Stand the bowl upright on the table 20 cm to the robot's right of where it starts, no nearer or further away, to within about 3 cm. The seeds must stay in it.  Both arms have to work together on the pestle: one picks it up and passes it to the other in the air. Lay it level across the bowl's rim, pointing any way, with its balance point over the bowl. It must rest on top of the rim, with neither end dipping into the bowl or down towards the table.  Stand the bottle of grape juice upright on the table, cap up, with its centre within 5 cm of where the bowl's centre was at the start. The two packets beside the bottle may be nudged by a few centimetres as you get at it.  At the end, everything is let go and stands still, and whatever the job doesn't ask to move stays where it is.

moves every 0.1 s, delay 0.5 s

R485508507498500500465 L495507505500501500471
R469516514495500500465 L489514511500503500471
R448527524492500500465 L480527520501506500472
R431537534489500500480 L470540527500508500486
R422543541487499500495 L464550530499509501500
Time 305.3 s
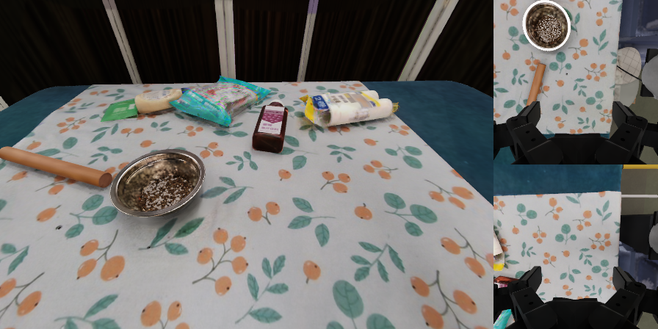C544 R560494283500600498498498400085e559409167 L433496283502600495502495400085e433409169

R420547544485499500500 L462555532497510501500
R420547545484500501500 L463555533497511501500
R421547546484501501500 L464554534497511501500
R421546546485501501500 L463551536498511502500
R420545545486501501500 L462549537498511502500
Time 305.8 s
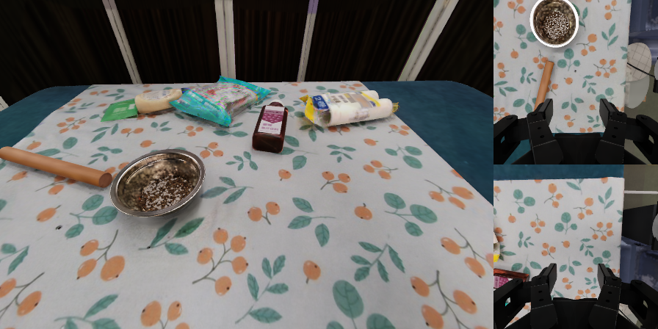C544 R547499287500600494499494400050e558406176 L428501289502600500497500400056e432407173

R419545543486501502500 L461549538498511502500
R418544541485501501500 L461549537498510502500
R419543539485501501500 L462551537498509502500
R419543539485501500500 L463552537498509501500
R421547537486501500500 L466554537498508500500
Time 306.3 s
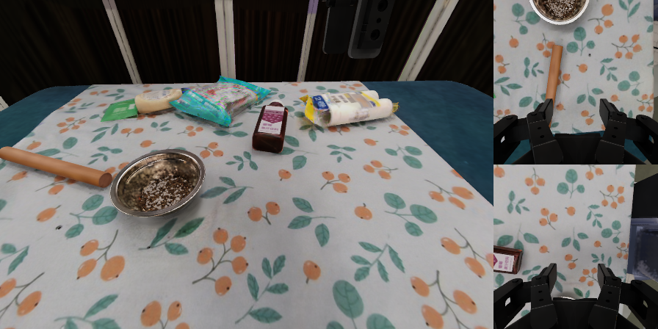C544 R519514301502598478501478402050e553402211 L417518300502600501486501401056e430402194

R422550535487500500500 L466556536498506500500
R433552525489500499500 L471551531498504500500
R443553516492500499500 L475545527498503500500
R464538510495501498500 L484532519
R481521506497501498500 L491519512
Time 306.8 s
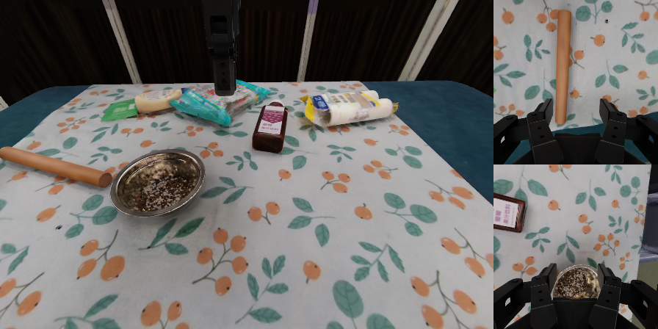C544 R491528314500593464502464407050e543414243 L404533312500600501474501403056e428402218

R494506505 L496510508
R500498504 L498506505
R501496502 L499505503
R502498501 L499506502
L499506502
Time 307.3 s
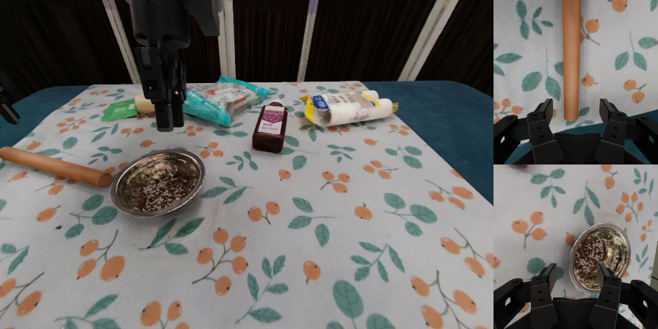C544 R469546320499589455502455411050e532433262 L395548320499600500470499404056e426408237

R501502499 L499505502
R500503499 L499504502
R499503499 L500503502
R499503500
R499502500
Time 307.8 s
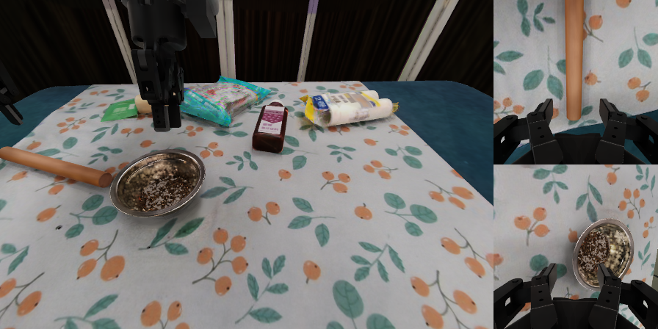C544 R468546321500589454501454411050e531435263 L395548321499600500470500405056e426409239

hold
hold
hold
hold
hold
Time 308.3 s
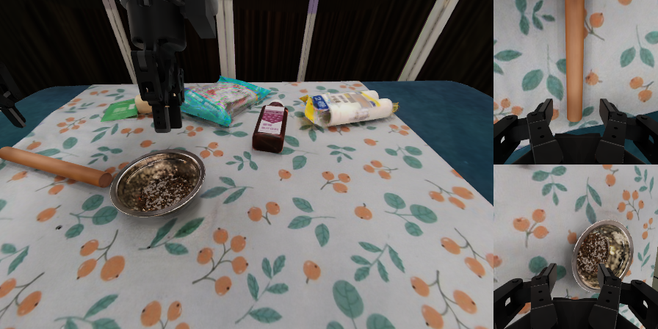C544 R468546321501589454501454411050e531436263 L394550322500600499469499405056e426410241

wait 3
R499510496 L500509499
R498519492 L500520500
R498529487 L499533500
R498537483 L499543499
R500533483 L499541499
R501526485 L499534499
R501514490 L499520501
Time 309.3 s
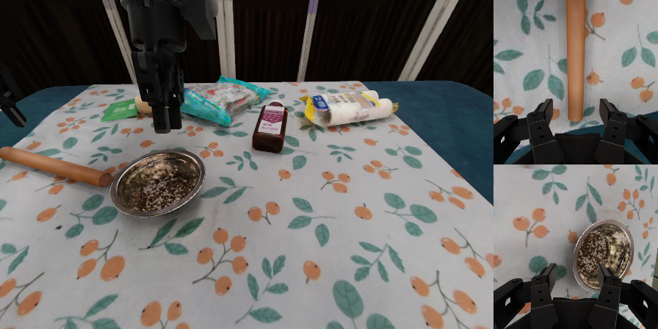C544 R468547321500589454501454411050e531436264 L394550322500600500470500405056e426411242

R501506495 L498509503
R501501498503499500500 L498502504
R501500498503499500500 L498500504
R501500498 L499500503
R502500498 L499500502
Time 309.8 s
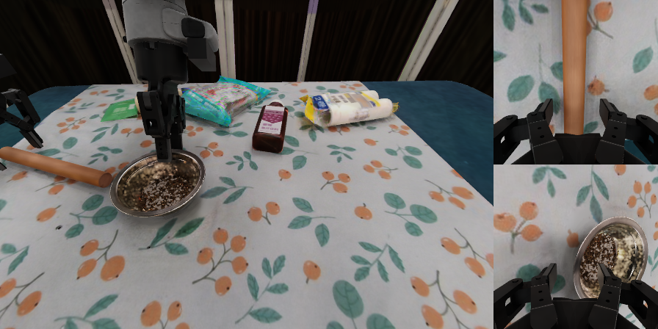C544 R467558316500588452501452412050e530439266 L395562321500600500470500405056e425415249

R502500497
R503498497
R504497498
R504496499
R504497501
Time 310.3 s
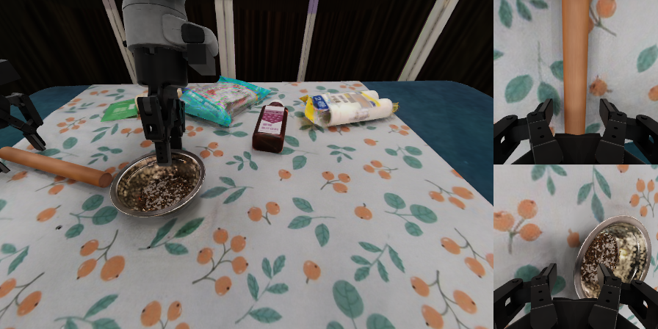C544 R467559316500588453501453412050e530439266 L394563322500600500470500405056e425416251

R502499501
hold
R499502500
R499502500
R498502500
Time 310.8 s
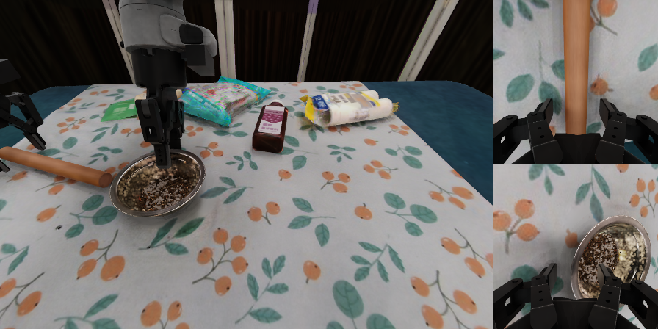C544 R467559315500589454501454411050e530438265 L394563322500600500470500405056e425416251

R498502500
R498502501
R498502501500501501460 L500500500500500500460
R499502501499501500460 L500500500500500500460
R499501500499501500460 L500500500500500500460
R499501500499501500465 L500500500500500500460
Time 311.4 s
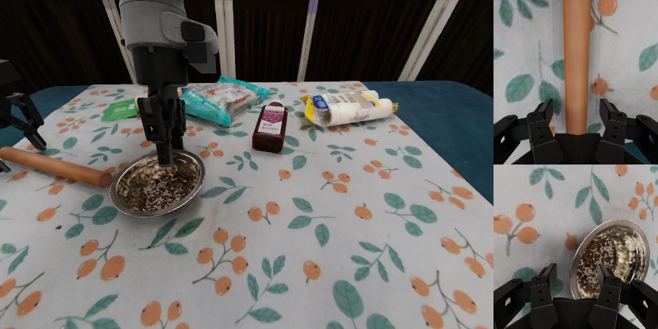C544 R468558315501589455502455411050e530437264 L394564322500600500470500405056e425416251

R498501499499501500481 L500500500500500500473
R499501500499500500490 L500500500500500500475
R499502500499500500490 L500500500500500500475
R499502500499500500490 L500500500500500500475
R499502500
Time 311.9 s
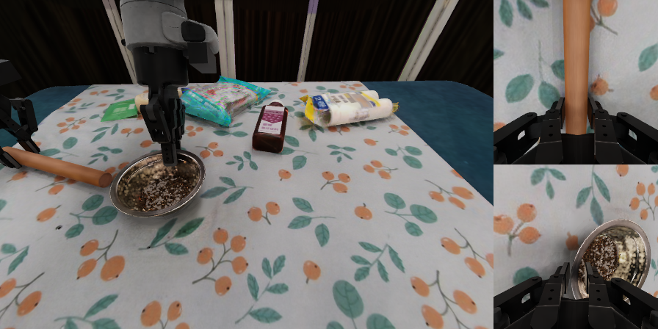C544 R468559315501589455501455411015e530437264 L394564322500600500470500405026e425416251

R499502500
R499502500
R499502500
R499491500 L500489500
R500479500 L500478500
R517472501 L502458500
R534465501 L504440498
R557467499 L518431495501497500490
R574471497 L531430492501494500490
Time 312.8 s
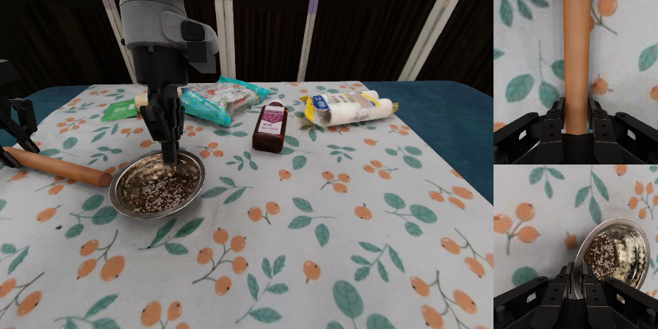C544 R468558315501589454501454411009e530437264 L394564322500600500470500405025e425416250

R585477492 L549446488501491499490
R587481489 L560463484500489499490
R584484488 L566480480499488499490
R581486488 L568490479499488499490
R571493489503500501491 L568493480499488498490
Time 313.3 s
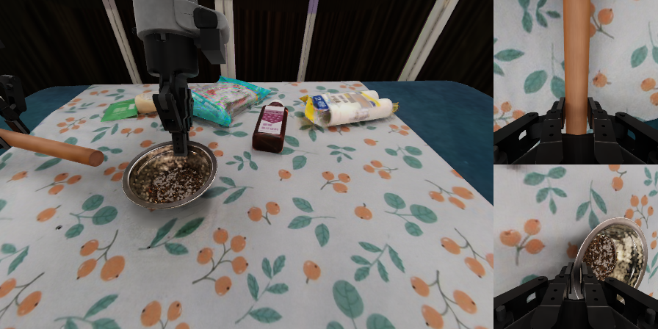C544 R475555318501589454501454411009e533435263 L396552325502600499470500405025e426412244

R562500489503500500491 L567492482500487498490
R541507490503499500491 L566491483501486497490
R523513490503499499491 L566490484501486497490
R510510492503498499491 L557490485502487498490
R504507494503498499491 L548490486502489498490
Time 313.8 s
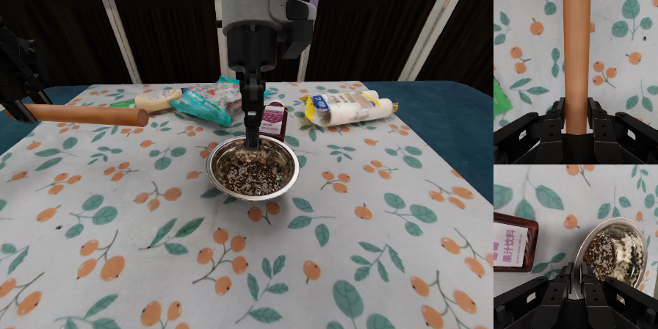C544 R505553318500588452501452412009e543427260 L417541324506600499482500402025e431407234

R504502497503498499491 L529491488503492499490
R504501497503498499491 L513491489503494500490
R504501497503498499491 L503491490503495500490
R504501497503498499491 L500491490503496501490
R504501497503498499491 L500491490503496501490
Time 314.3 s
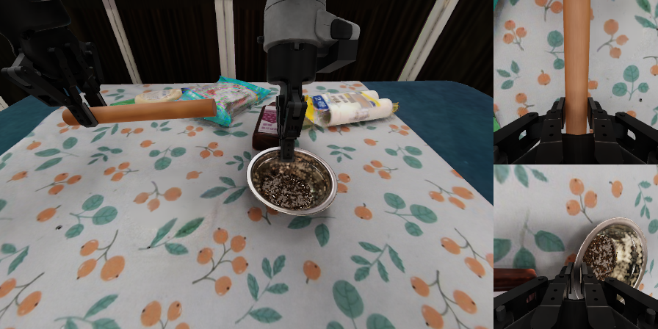C544 R517558316499588452500452412009e548425259 L442541322510599497495498400025e435406232

R504501497503498499491 L500492490503496501490
R504501497503498499491 L500492490502497501490
R504501497503498499491 L500494492
R504501497 L500496495
R504501497
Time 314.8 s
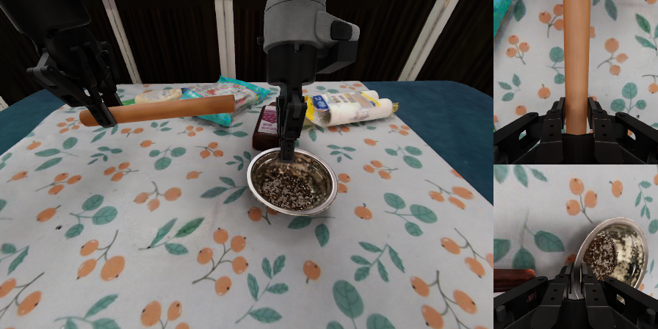C544 R517558316499588452500452412009e548425259 L447541321511599498498498400025e436405231

R505501498 L498501501
R505501498 L498502503
R505501498 L498502503
R505501498 L499502503
R505501498 L499502503
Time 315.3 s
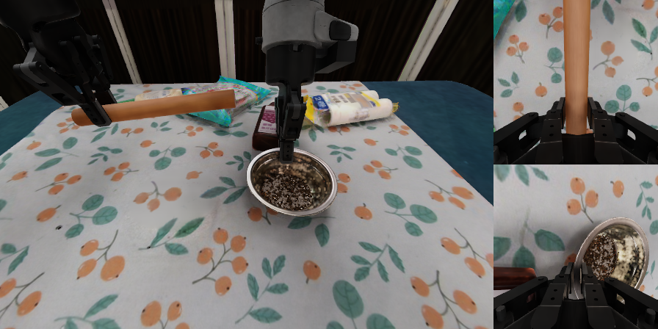C544 R516558316499588453501453412009e548425259 L447539318511599500502500400025e436404226

R505501498 L500502503
R505501498 L500502503
R505501498 L500502503
R505501498 L500502503
R505500498502499499540 L500502503
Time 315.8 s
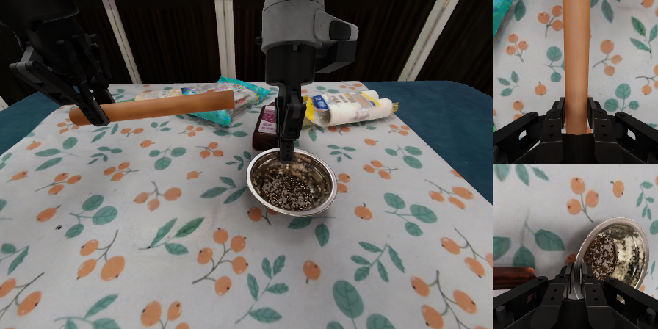C544 R516558316499588453501453412009e548425259 L447538318510599501502500400025e435404226

R505500498502499499540 L500502503
R504483506502499500540 L500502503
R503463514501500500540 L500502502
R494442516509502508528 L500502502
R486427513516504515516
R479419502521506523500
R477419489525507526500
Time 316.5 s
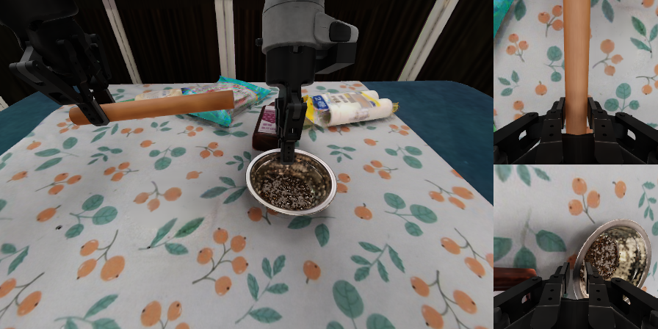C544 R517559316500589454501454411026e548424258 L447538318510599501502500400025e436404226

R470425479526507526500
R462432475526507525500
R444452479520506519500
R430470485514504513500
R419492492507502507500
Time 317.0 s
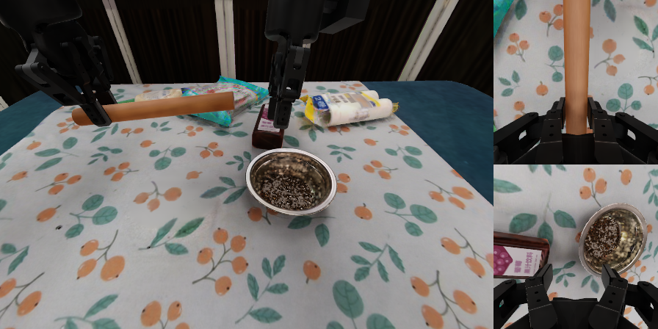C544 R511542323485594469505469405060e550416249 L447539319510600500502500400025e436404227

R413508498503501505500
R425528502499502504500
R437544506498502504500
R456545509497502503500
R469539510496503503500
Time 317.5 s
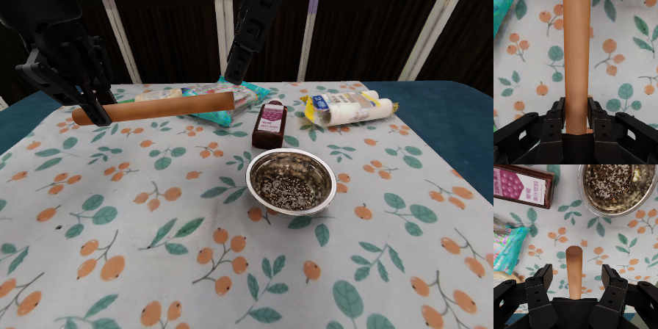C544 R492523319459591497503498400060e550405227 L447539319510600500502500400025e436404227

R479522510497503503500
R485506510498503503500
R488495508499502503500
R490490506499502503500
R490490504499501502500
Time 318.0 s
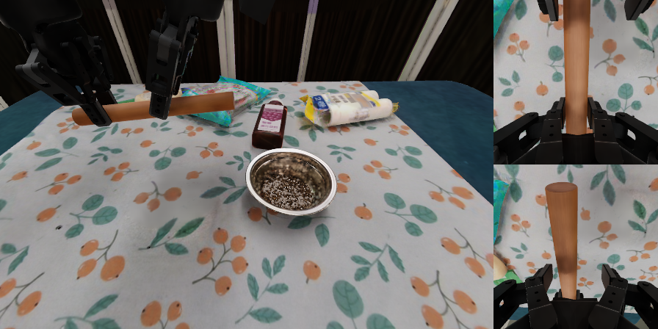C544 R470535316458591500504502400060e544409235 L447539319510600500502500400025e436404227

R491492503498501502500
R492493501498501502500
R494496499
R497498498
R499500498
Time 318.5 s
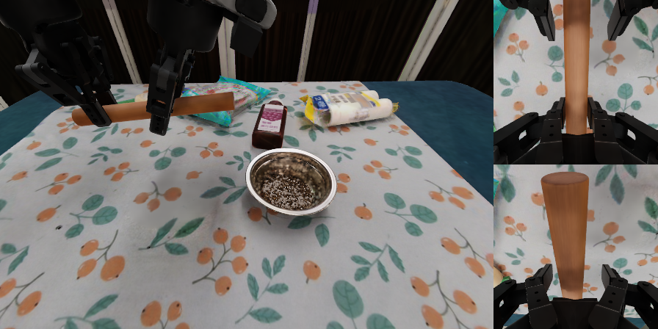C544 R468540318458591499503501400060e542413242 L447539319510600500502500400025e436404227

hold
hold
hold
hold
hold
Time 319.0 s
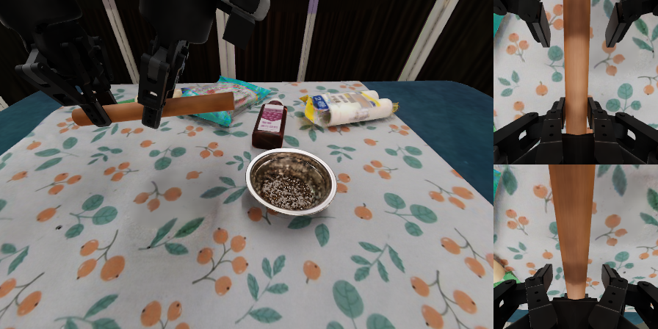C544 R466538319456590499502500400060e542413242 L447539319510600500502500400025e436404227

R501500501500500500460
R501500501500500500460
R501500501500500500460
R501500501500500500460
R501500500500500500471
R500501499500500500475
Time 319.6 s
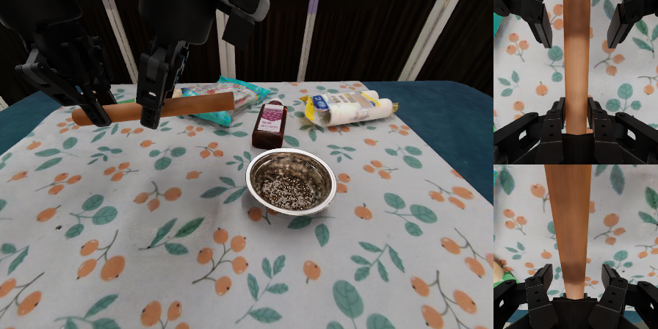C544 R466538319456590498502499400059e542413242 L447539319510600500502500400025e436404227

R500501499500500500475
R500501499500500500475
hold
hold
hold
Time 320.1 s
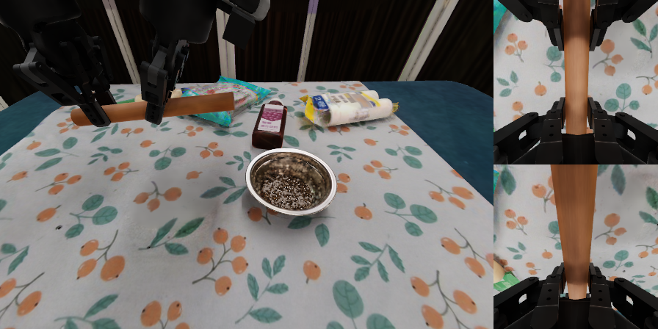C544 R466538319456590499502499400025e542413242 L447539318510599499501499400025e436404227

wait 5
L500500501501500500540
L500499501501500500540
L498481501501500500540
L497464498499500500540
R516499495501497501490 L501457514495490502536
R532499491501494502490 L505457531492480505524
R556499484501491503490 L515473546490472508513
R575498478501488504490 L524491555488468510500
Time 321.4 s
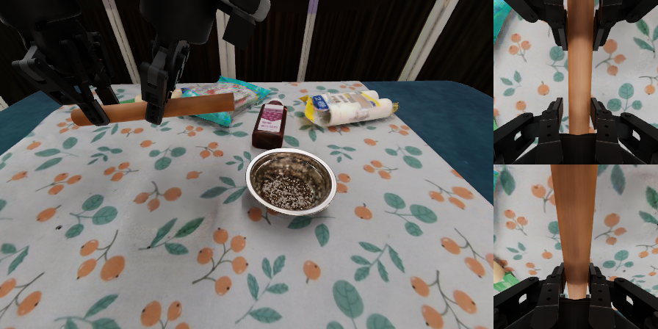C544 R466538319456590498501499400025e543413242 L447538320510599501502501400039e436404226

R586494473501487504490 L541512552486466510500
R589492470501487504490 L553528549484465511500
R586495468501487504490 L565537540484465511500
R583500468501488504490 L572539533484464512500
R571509472501491502490 L576538527485464512500
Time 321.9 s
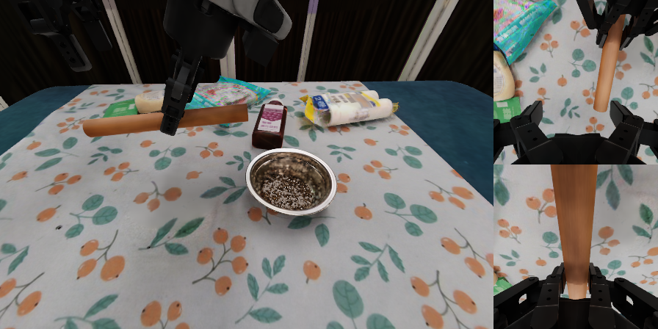C544 R474542316453588495508498400025e545412242 L448521329506600503522501402080e436404224

R559516476501495501490 L576535524485464512500
R536511484501497500490 L576534523486464512500
R518504490 L577533523486464512500
R506498496 L580539521486465511500
R502495500 L584546518487467510500
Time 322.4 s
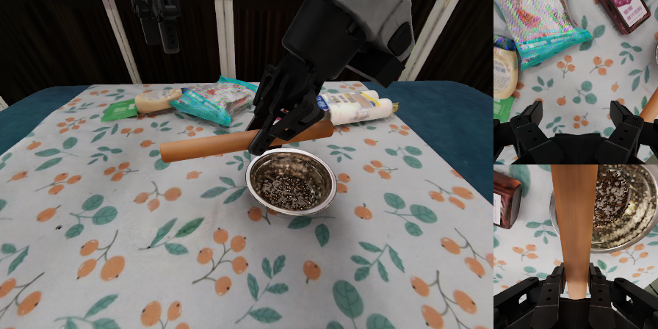C544 R505545307449585486524499403025e554408235 L469524343498600491564494423080e444412243

R501495500 L573554512489475507500
R501495500 L562560506491483505500
R501495500 L539549501492491503500
R501495500 L520533499493495501500
R501495500 L508517498494497500500
